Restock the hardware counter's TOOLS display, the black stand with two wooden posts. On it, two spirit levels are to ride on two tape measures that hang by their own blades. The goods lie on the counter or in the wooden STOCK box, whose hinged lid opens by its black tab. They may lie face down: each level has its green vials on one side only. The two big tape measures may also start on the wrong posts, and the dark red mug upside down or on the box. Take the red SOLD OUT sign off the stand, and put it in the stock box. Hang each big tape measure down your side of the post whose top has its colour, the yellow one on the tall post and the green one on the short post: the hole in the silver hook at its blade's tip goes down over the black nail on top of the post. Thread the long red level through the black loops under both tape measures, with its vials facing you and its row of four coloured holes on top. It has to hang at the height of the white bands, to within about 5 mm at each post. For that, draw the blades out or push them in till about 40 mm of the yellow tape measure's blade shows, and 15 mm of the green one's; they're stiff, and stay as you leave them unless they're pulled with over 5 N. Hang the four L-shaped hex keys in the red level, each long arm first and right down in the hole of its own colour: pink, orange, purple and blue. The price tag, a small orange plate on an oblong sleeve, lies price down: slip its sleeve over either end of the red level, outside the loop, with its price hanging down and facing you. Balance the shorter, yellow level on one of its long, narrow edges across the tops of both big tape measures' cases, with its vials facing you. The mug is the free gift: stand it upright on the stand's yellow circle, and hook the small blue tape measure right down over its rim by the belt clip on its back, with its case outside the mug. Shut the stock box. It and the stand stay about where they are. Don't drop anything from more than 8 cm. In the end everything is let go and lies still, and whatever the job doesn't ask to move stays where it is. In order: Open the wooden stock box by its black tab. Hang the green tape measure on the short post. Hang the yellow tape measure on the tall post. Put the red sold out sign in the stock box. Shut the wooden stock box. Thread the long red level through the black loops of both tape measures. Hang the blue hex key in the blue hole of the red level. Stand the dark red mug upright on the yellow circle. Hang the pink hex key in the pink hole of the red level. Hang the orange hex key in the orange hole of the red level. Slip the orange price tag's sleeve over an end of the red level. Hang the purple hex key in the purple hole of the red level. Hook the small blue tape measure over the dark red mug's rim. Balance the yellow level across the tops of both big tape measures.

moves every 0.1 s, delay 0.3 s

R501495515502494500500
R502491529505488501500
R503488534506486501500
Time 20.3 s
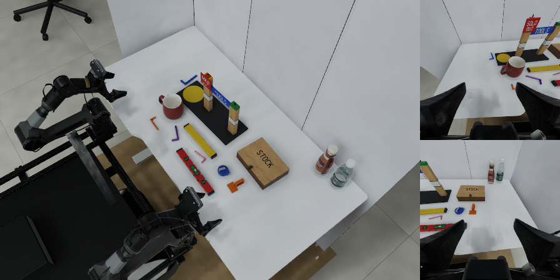C558 R503779353577550540549494413100 L407781486569552550555506417100

R503486539507485501500
R502484541508485501500
R502484539508486500500
R502483540510487501500
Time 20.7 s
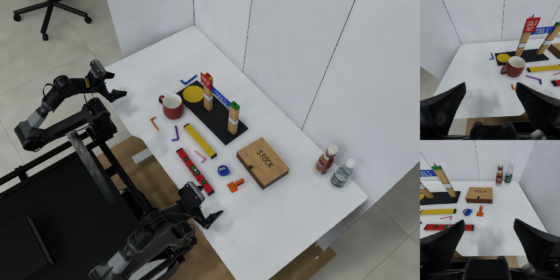C558 R504777364568550554562500421100 L407781486569552550555506417100

R502482542511487502500
R503482542511488502500
R504482542512490503500
R506482543513491504500
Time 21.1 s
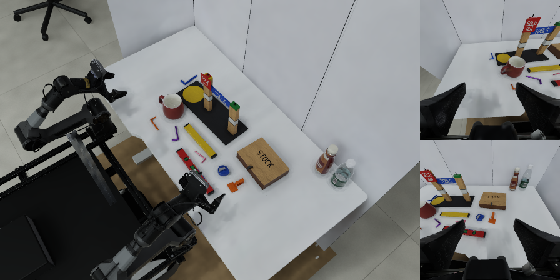C558 R504773376559546566572508431100 L407781486569552550555506417100

R507482543514492504500
R511484543514496505500
R515487543514499506500
R518489543514501507500
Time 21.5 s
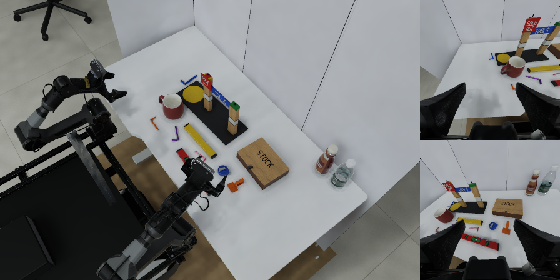C558 R505769390548540578578521442100 L407781486569552550555506417100

R514491530511502506500
R518498526509505505500
R523505527507508506500
R528510531507510507500
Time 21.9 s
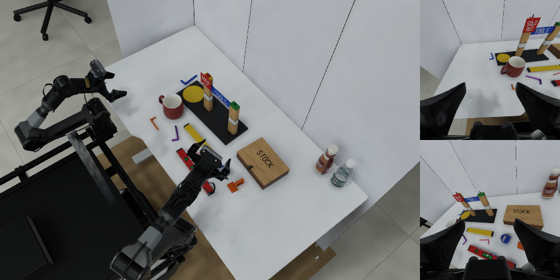C558 R509767404543533584577535447100 L407781486569552550555506417100

R521508522505509505500
R521513516502511504500
R524521514499514503500
R526526513497516503500
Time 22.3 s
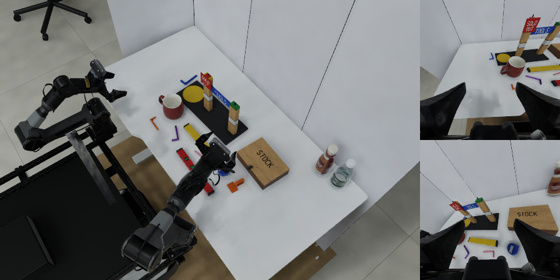C558 R516770412547531582569545443100 L407781486569552550555506417100

R527532506493518502500
R526535502491518501500
R521528500492515500500
R519529496490515499500
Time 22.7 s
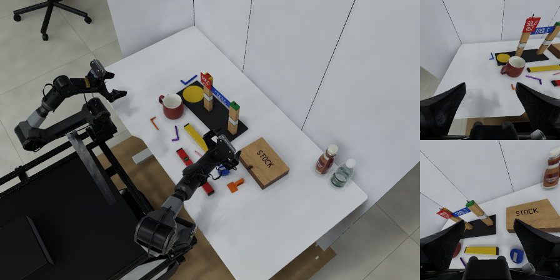C558 R523781416559538572555546430100 L407781486569552550555506417100

R518532492488516498500
R514524493490513497500
R513524488489513496500
R512527485486514496500
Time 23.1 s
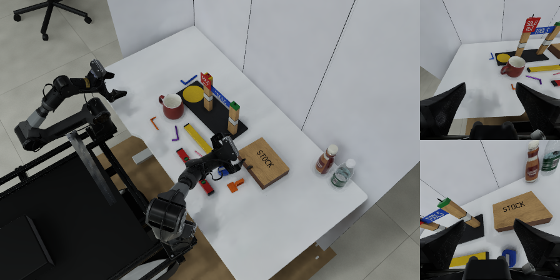C558 R528792415568546558543539419100 L407781486569552550555506417100

R512532481483515494470
R510532479484513494470
R508525482487510494483
R505521484490508494460
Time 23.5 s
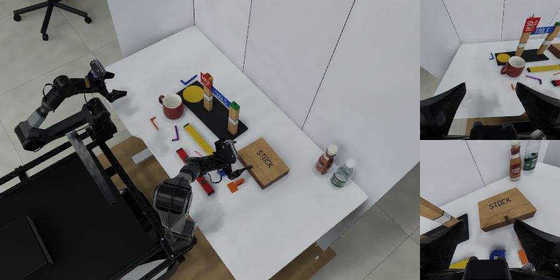C558 R531801409576551539531525408087 L407781486569552550555506417100

R504519486492507495460
R504516488493506495460
R503513489494505496464
R503511490495504496477
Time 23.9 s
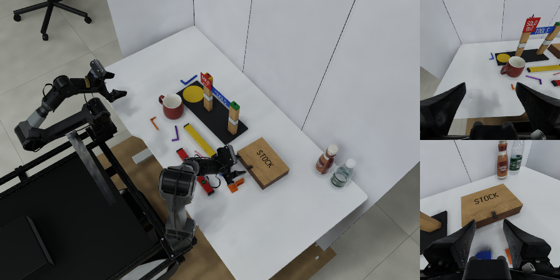C558 R533809405582551526524510403037 L407781486569552550555506417100

R502509491496503497495
R502509492496503497500
R502508493496502497500
R502508493496502497500
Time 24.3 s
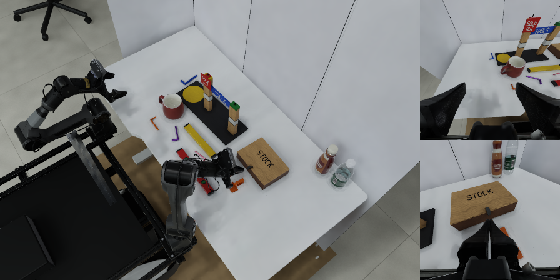C558 R533812402585550519520505402000 L407781486569552550555506417100

R502506494497502497500
R502503495498501498500
R502501496
R501500497
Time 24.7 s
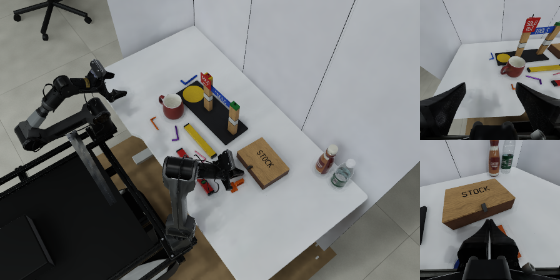C558 R533815401586549516518501402000 L407781486569552550555506417100

R501500498
R501499498
R501499498
hold
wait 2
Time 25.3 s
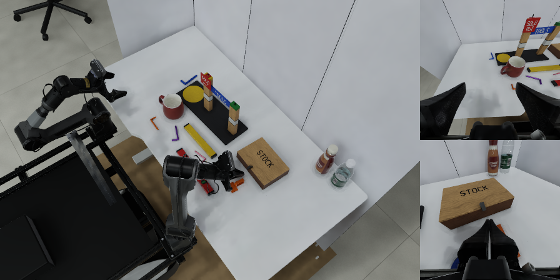C558 R533815400586549515517501401000 L407781486569552550555506417100

hold
hold
R507503504
R514506509
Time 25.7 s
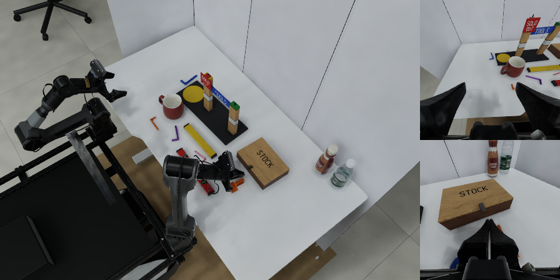C558 R534815400586548515518500402000 L407781486569552550555506417100

R516503511500500499500
R515499512
R510491509
R506485506
R505473506501500500500
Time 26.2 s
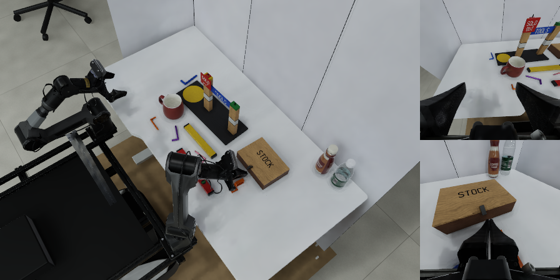C558 R538816402587546515518498402000 L407781486569552550555506417100

R506463506
R511457508503501499500
R514456510503500498500
R506483506
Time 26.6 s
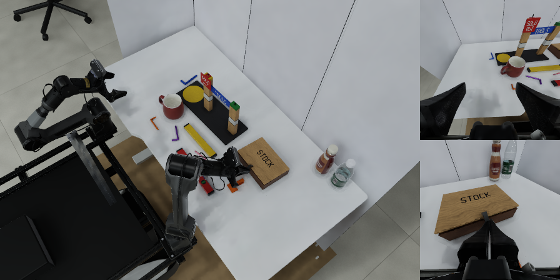C558 R539810403588546515518497402000 L407781486569552550555506417100

R497510500502500501500
R494516499503501502500
R496511499
R498503501
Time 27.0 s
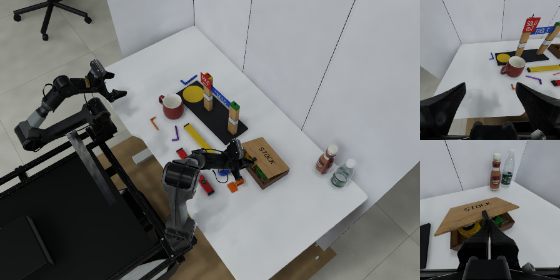C558 R542803404588544515517498402000 L407781486569552550555506417100

R505501504
R510503508
R516489512501499499500
R519474515
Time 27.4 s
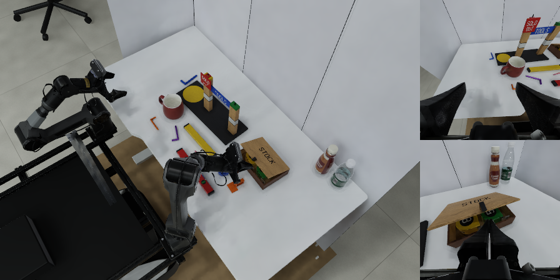C558 R541807404588545515517499401000 L407781486569552550555506417100

R521464517502499498500
R522460517
R525460518502500498500
R528461519503499498500
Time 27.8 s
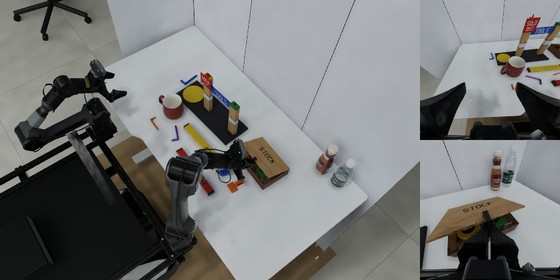C558 R546802407589544515517498402000 L407781486569552550555506417100

R531467521503499498500
R533471522503499497500
R523482517
R524486517
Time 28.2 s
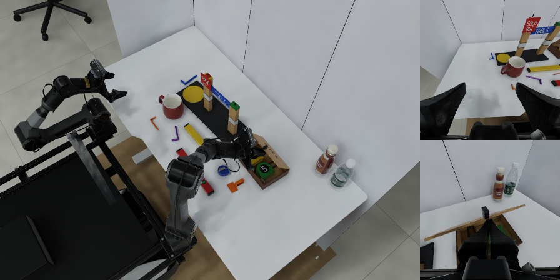C558 R555791413590541515517499401000 L407781486569552550555506417100

R528487521502499499500
R531491523502498498500
R531496523502498498500
R520498516
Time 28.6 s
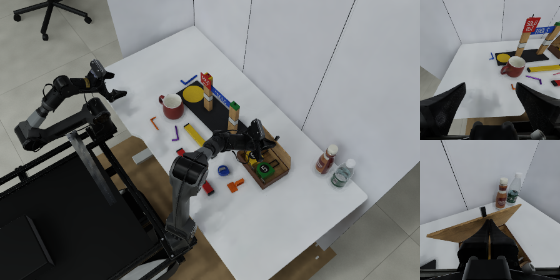C558 R565786419591538514516499401000 L407781486569552550555506417100

R511497510
R493492504501496500500
R480487500502494501500
R474485499502487502500
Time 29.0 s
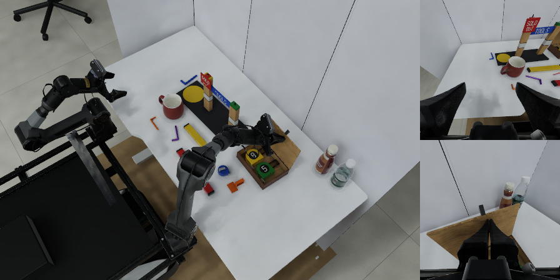C558 R571787422592537515516499401000 L407781486569552550555506417100

R474484499503480503500
R475486500503476503500
R477486499504476503500
R478489499503477504500
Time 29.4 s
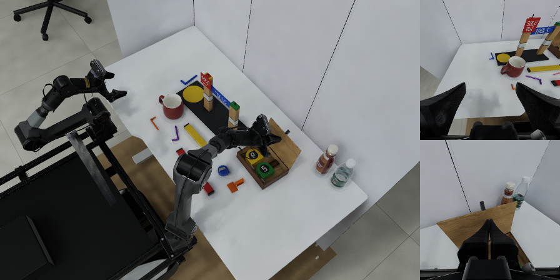C558 R565785421589539524526500403000 L407781486569552550555506417100

R478490499502477505500
R478495498500477506514
R477499496498478507511
R476507489494481509520
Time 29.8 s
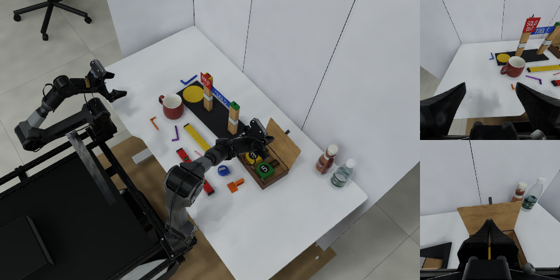C558 R558783421578542546550502413000 L407781486569552550555506417100

R476513483491483510513
R478517477488487511520
R481517476488490510514
R485515477489494509506
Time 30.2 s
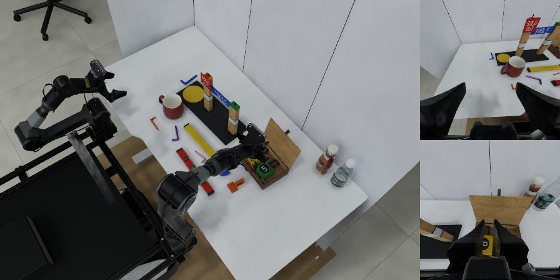C558 R552786418562552559566504425023 L407781486569552550555506417100

R489511479491497507514
R491507482493499505513
R493504484494500504507
R495503486496500503500
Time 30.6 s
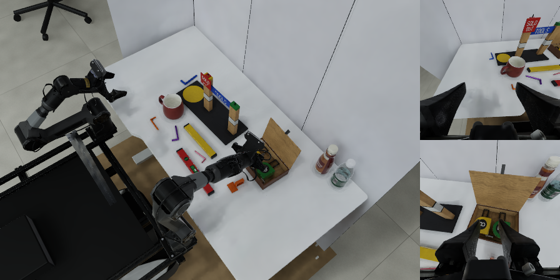C558 R546793411551566555573501432046 L407781486569552550555506417100

R496501488497500503500
R496501490497500503500
R496500491497500502500
R496500490497500502500
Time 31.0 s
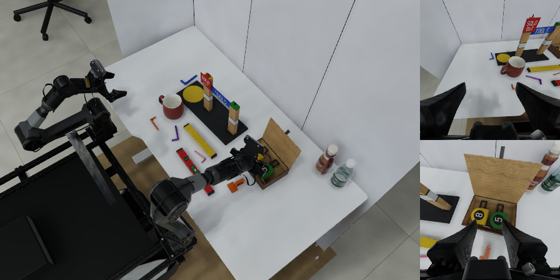C558 R545795407548571552573500432050 L407781486569552550555506417100

R497499491498500502500
R497498493
R498497496
R498496497
